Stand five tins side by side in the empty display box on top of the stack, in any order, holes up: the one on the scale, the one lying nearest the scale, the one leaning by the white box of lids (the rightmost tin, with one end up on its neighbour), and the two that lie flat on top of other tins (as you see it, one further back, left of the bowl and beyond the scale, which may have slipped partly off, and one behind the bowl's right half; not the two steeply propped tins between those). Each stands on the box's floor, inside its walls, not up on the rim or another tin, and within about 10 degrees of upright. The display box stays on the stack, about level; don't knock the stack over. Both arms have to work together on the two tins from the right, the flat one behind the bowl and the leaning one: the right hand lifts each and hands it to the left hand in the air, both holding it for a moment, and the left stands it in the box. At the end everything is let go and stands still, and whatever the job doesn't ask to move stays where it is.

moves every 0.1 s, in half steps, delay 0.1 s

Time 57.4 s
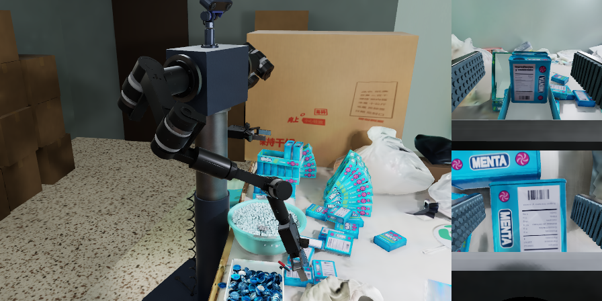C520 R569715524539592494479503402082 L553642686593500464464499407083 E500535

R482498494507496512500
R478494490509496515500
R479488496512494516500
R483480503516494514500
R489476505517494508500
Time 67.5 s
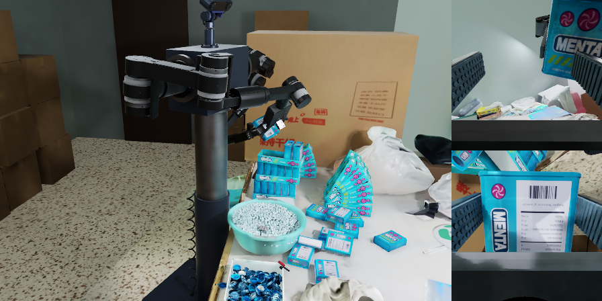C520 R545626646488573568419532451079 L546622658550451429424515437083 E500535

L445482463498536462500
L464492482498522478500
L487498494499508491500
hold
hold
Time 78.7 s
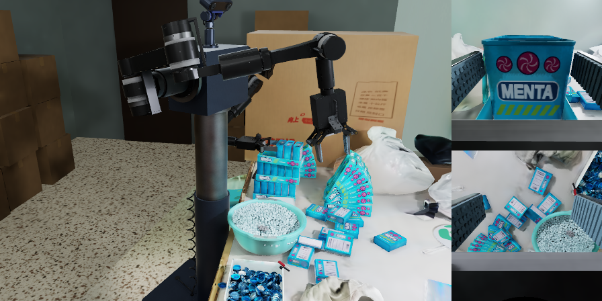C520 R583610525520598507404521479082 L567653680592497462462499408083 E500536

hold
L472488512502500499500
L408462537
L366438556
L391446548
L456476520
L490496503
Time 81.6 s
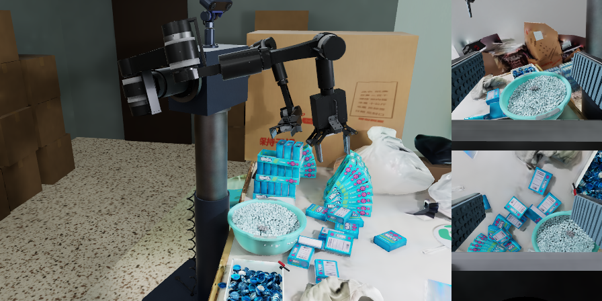C520 R583610525520598507404521479082 L562633655462511408411525539083 E500536

hold
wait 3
L498498497500504500500
L492496491498512501500
L486496485496522500500
L484498482497530499500
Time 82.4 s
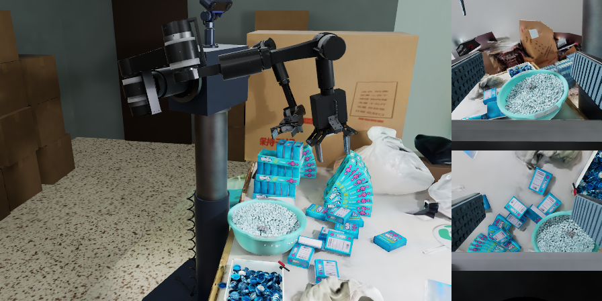C520 R583610525520598507404521479082 L560633653455511412415524547083 E500536

L484504477501538497500
L491512477506546494500
L504520476513548490500
L519530477520546483500
L538534474528542476500
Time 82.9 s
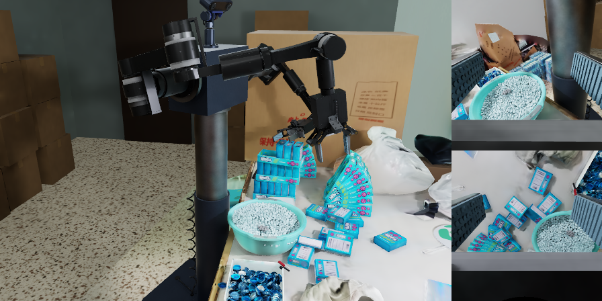C520 R583610525520598507404521479082 L560638648425523438442521579083 E500535

L556532473533536473500
L570524472533528470500
L577514472532520469500
L572504475529512471500
L559496478521508478500
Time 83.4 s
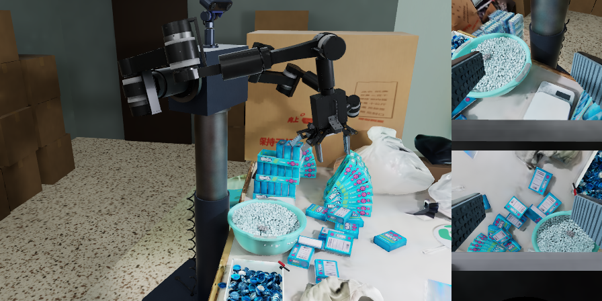C520 R583610525520598507404521479082 L578643642425558469465504593083 E500535

L535496488512504488500
L513498494504502495500
hold
hold
hold
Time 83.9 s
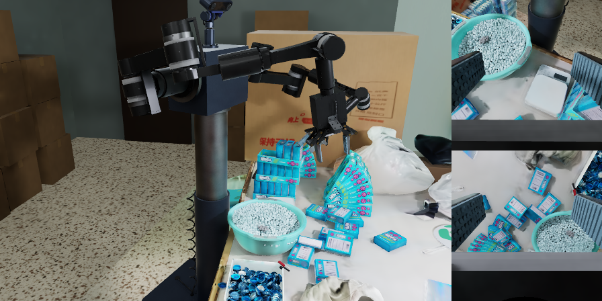C520 R583610524520598507404521480082 L582643640427564474467501594083 E500535

hold
L503508498503498498500
L512534493512496493500
L522566486522492486500
L532592480531488481500
L544610473535484474500
L554620469537482468500
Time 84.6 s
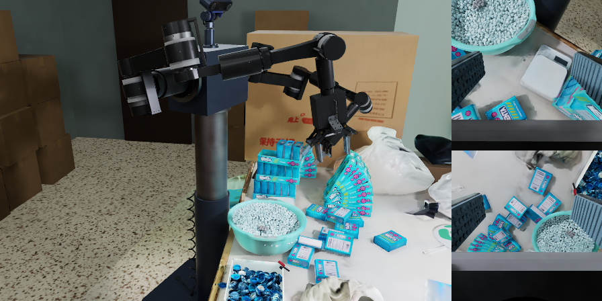C520 R583610525520598507404521479082 L590662636440579484456485588083 E500535

L562622463534480463500
L567616457529478459500
L569604451524478459500
L567588445519480458500
L561572442513484459500
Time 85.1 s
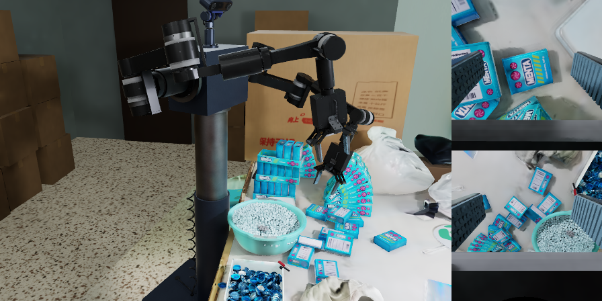C520 R583610525520598507404521479082 L609692625476597498431484570083 E500535

L552554443507486465500
L539538446501488471500
L527524456501494478500
L515512475500498488500
L504504488
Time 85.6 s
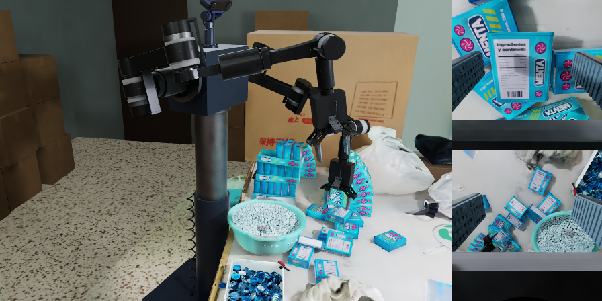C520 R583610524520598507404521479082 L618701612499600500423500563083 E500535

hold
hold
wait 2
L502504503499500498500
L511516510495498491500
L514524515489498486500
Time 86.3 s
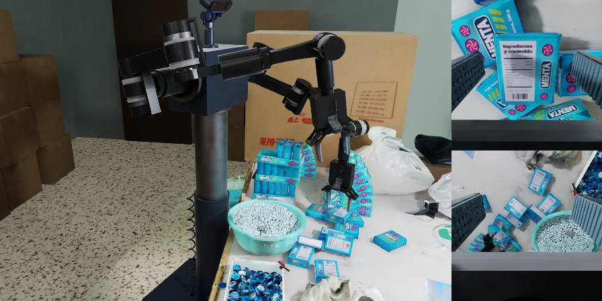C520 R583610524520598507404521479082 L620703613503600498422503562083 E500535

L510524517484500486500
L507518515485500488500
L503510512491500494500
L501502506
hold
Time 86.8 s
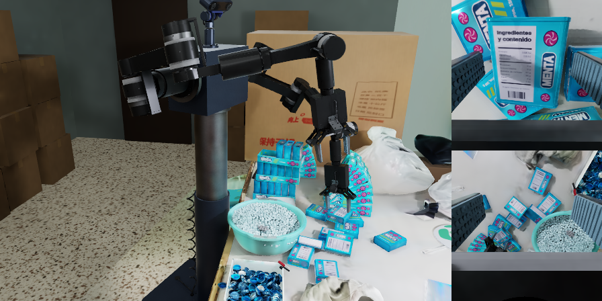C520 R583610525520598507404521479082 L622707616511599488422516561083 E500535

hold
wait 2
L502512499
L502522496500502496500
L506516491
L512506488
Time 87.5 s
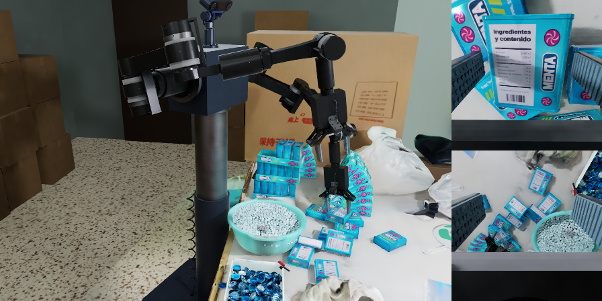C520 R583610525520598507404521479082 L622710615513598488423518562083 E500535

L505508490505500509500
L497512490513500518500
L488512484512500516500
L487512482509498511500
L483510484505500509500
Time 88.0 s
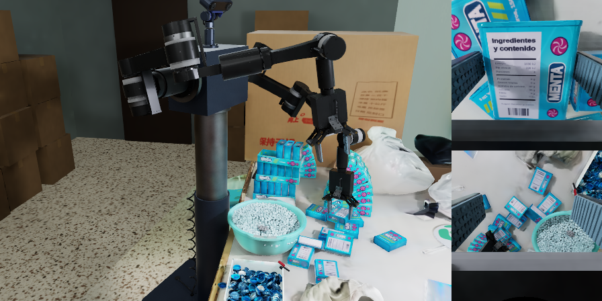C520 R583610525520598507404521479082 L622713612502600496422504562083 E500535

L491506489503500505460
L497502495501500502460
L497498499500500500460
L498498501500500500460
L500500500500500500460
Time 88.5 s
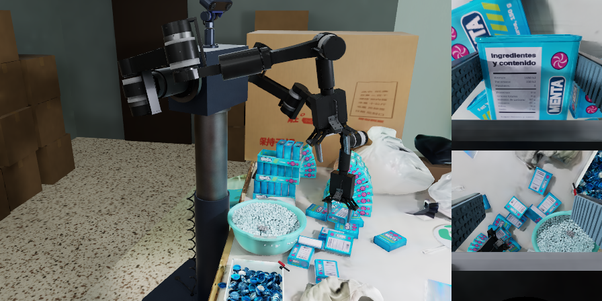C520 R583610525520598507404521479082 L621713611500600497422502562080 E500535

L500488500
L500476500
L501472502
L500472500
L500472500
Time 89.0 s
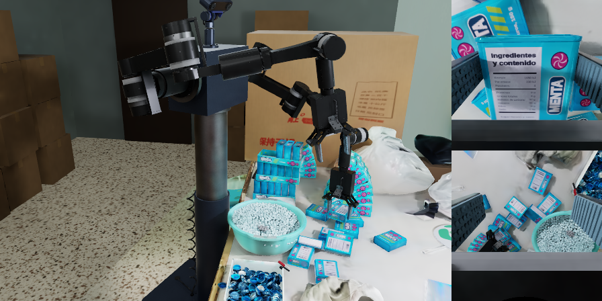C520 R583610525520598507404521479082 L621708611500600497422502563079 E500535

L500472500
L501474502
L501486502
L502496499
L500498500
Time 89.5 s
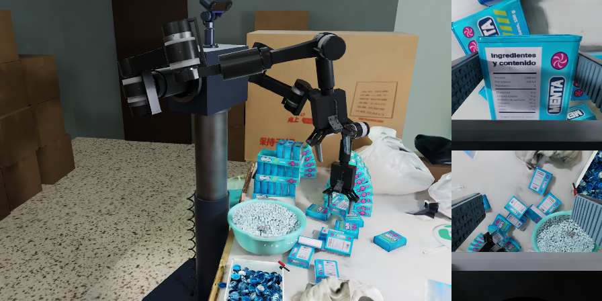C520 R583610525520598507404521479082 L621704611500600497422502563079 E500535

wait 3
L496498500498500501490
L481494500497502507490
L465486500497504514490
L448476499494506520490
L432466497491508527490
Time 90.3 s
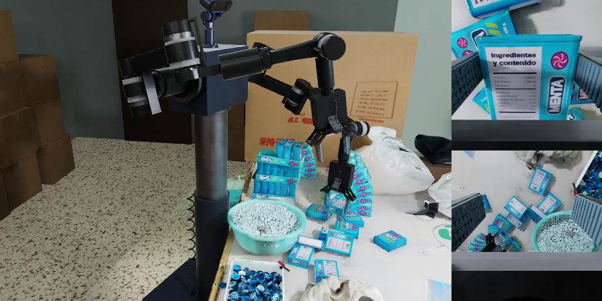C520 R583610525520598507404521479082 L613701610490599494424497565079 E500535

L421454494489508532490
L414440494484510535490
L405424490479512539490
L404406488477512540490
L405390485473512540490
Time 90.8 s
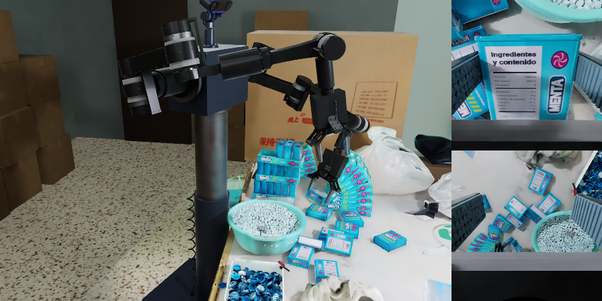C520 R583610525520598507404521479082 L589682608457588481435484575079 E500535

L410376487468514540490
L417364490466514540490
L426356494465512538490
L437350496462510535490
L450350498461510533490
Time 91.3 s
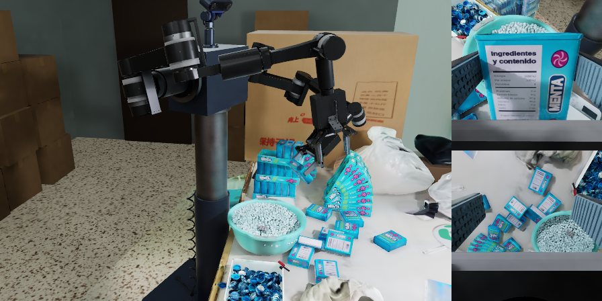C520 R583610525520598507404521479082 L567645605426558465451491587079 E500535

L462358502464508529490
L469370507466506525490
L478386511470504520490
L487408510475502517490
L494432509481502511490
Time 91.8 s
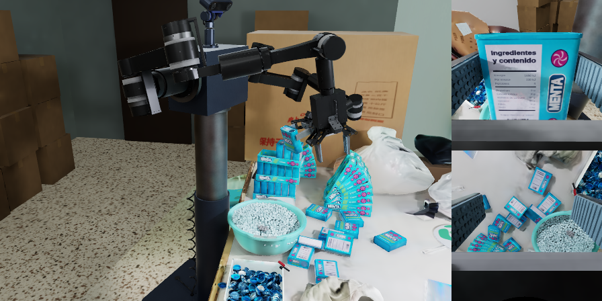C520 R583610525520598507404521479082 L559612607414527456457508590079 E500535

L496462505490502506490
L498486501
hold
hold
hold
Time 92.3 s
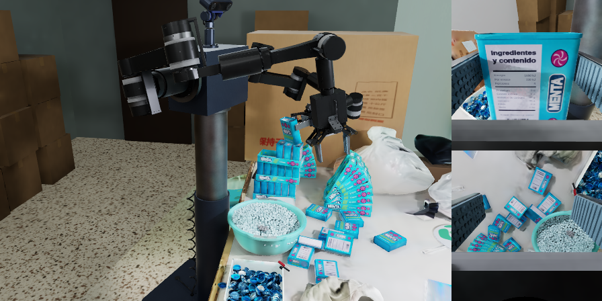C520 R583610525520598507404521479082 L559608608413523456457511590079 E500535

hold
L486494499496502505490
L449480496487508517490
L406460492474512534490
L377434490462512549490
L374408492457508564490
L395386493454500575490
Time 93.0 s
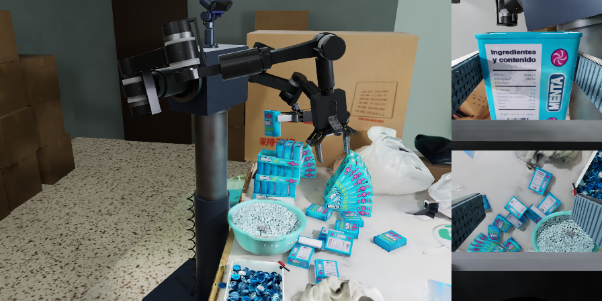C520 R583610525520598507404521479082 L535593606409479463459522588079 E500535

L429374491456490581490
L469380491462478584490
L507400489474470584490
L533426485484468578490
L546454484491468566490
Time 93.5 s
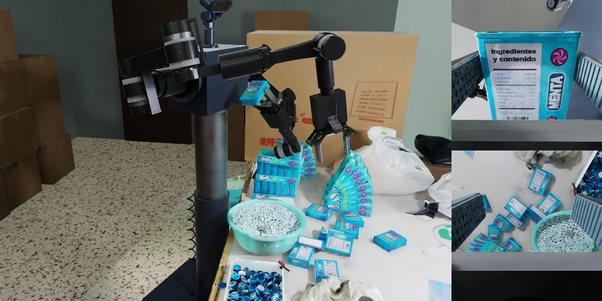C520 R583610525520598507404521479082 L529564603460415466427507568079 E500535

L541478487498476550490
L525490492502486529490
L510498497502496511490
hold
hold
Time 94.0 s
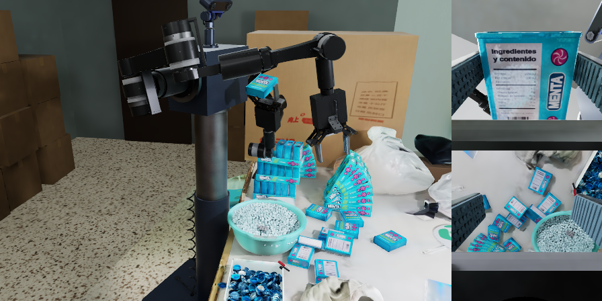C520 R583610525520598507404521479082 L535561601487408463420488558079 E500535

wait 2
L505506504501496502490
L520526514502486508490
L537554527507474515490
L548580541512464521490
L553604559520456525490
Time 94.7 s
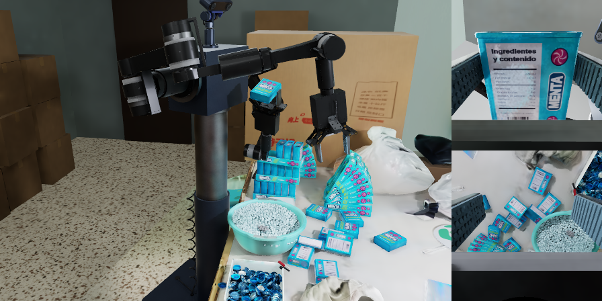C520 R583610524520598507404521479082 L542571607503409458412478542079 E500535

L550624578528448527490
L541638597536442528490
L527644617544440527490
L512642631552442524490
L495632641556446519490
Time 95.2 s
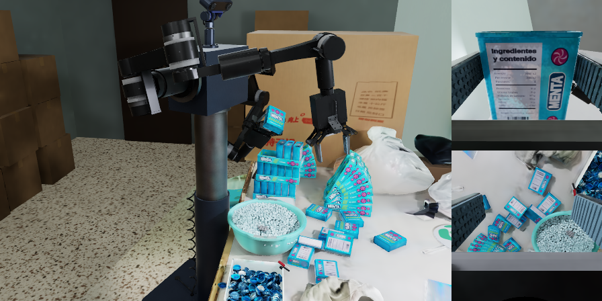C520 R583610524520598507404521479082 L552607634550434443414454478079 E500535

L480614648560452515490
L470592643559460513490
L465572631556468511490
L467550611548476506490
L474532584535484504490
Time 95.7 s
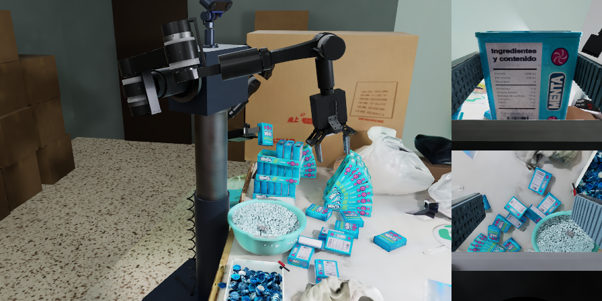C520 R583610524520598507404521479082 L545630670576471442435473429079 E500535

L485516549521492504490
L494504518508496502490
L498500504
hold
hold
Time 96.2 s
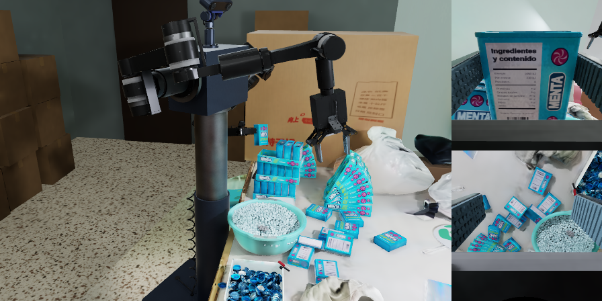C520 R583610525520598507404521479082 L543632676579478442438479424079 E500535

hold
L517510508510490501490
L549532534533468508490
L561548554550454516490
L543542547541464517490
L515518521518486510490
L503504505
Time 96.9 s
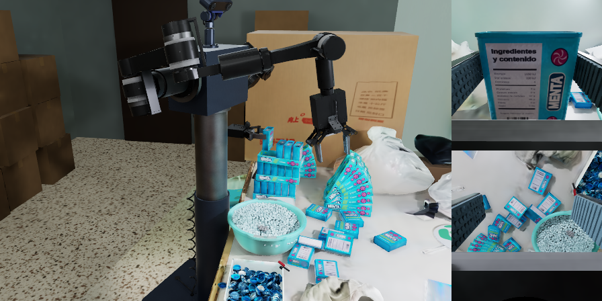C520 R583610525520598507404521479082 L553640685593501463463501407079 E500535

hold
hold
hold
L512516493
L538544482498502497490
L546548479
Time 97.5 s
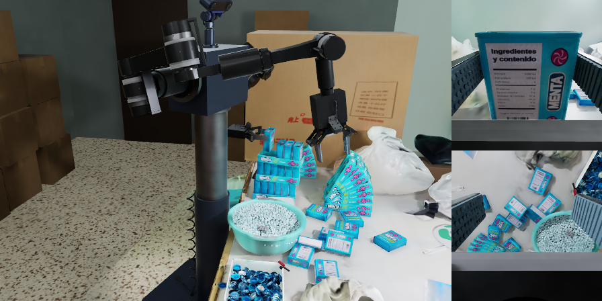C520 R583610525520598507404521479082 L557645684593500462462501407079 E500535

L525522487
L503504498
hold
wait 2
L500514500
L500540500
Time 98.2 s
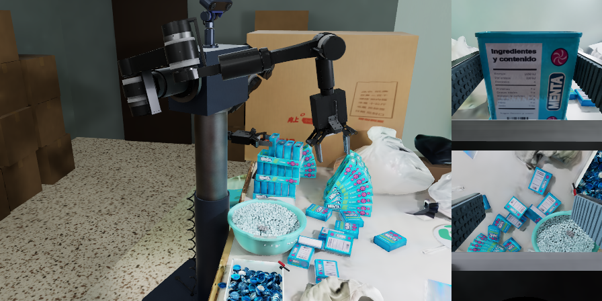C520 R583610525520598507404521479082 L560649682592500462462501408079 E500535

L500542500
L500520500
hold
hold
hold
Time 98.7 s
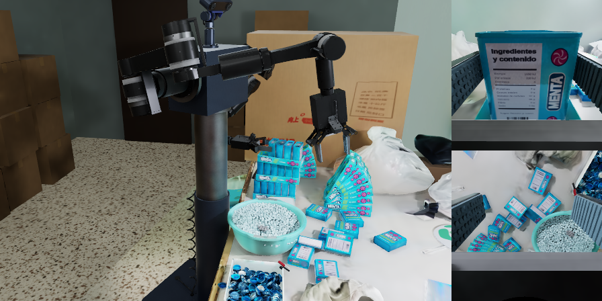C520 R583610525520598507404521479082 L560654682592500462462501408079 E500535

hold
L500500500498500501514
L500498500498500501506
L500498500500500500506
L500500500500500500505
hold
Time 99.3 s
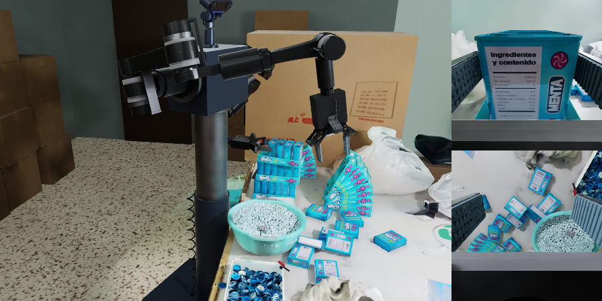C520 R583610525520598507404521479082 L560654683592500462462500408083 E500535

hold
hold
L494498501
L484496508
L480494510
L489498505
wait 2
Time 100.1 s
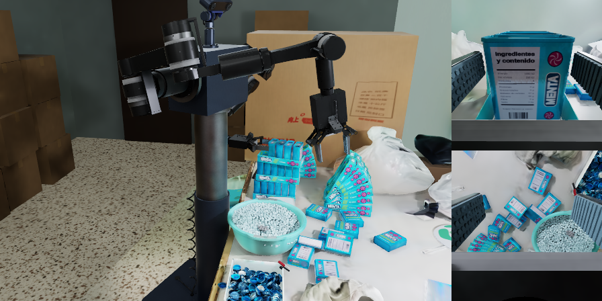C520 R583610525520598507404521479082 L557654684592500462462500408083 E500535

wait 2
L472488512
L409462539
L367438558
L394444549
L454474521
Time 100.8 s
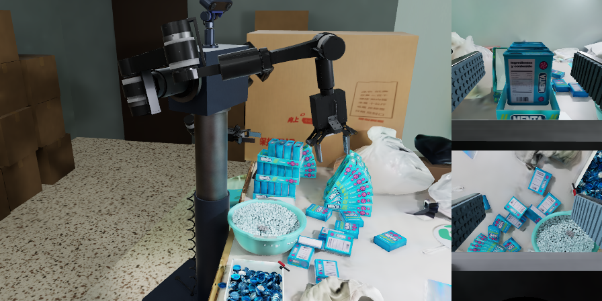C520 R583610525520598507404521479082 L536644693592500462462500408083 E500535

L490496503
hold
hold
hold
L506496494500502496500
L523486479502510485500
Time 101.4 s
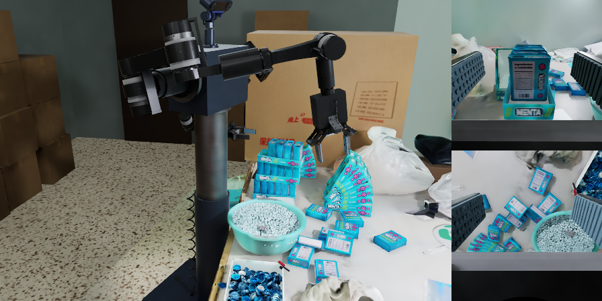C520 R583610525520598507404521479082 L535643693592499462462500408083 E500535

L543470460505522469500
L557454444507532454500
L560438433510538440500
L552424427512542427500
L535414427514542415500
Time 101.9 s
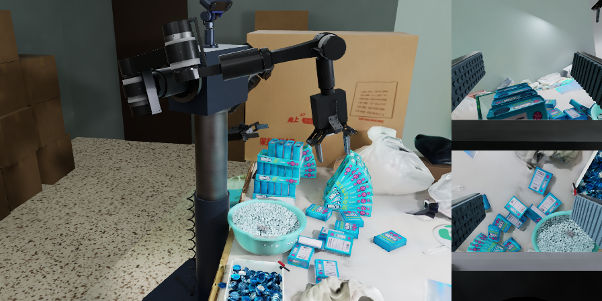C520 R583610525520598507404521479082 L548629678567464435444532424083 E500535

L514414438516540404500
L494422452517538394500
L479442469517532389500
L467464485514528388500
L468488501513524389500
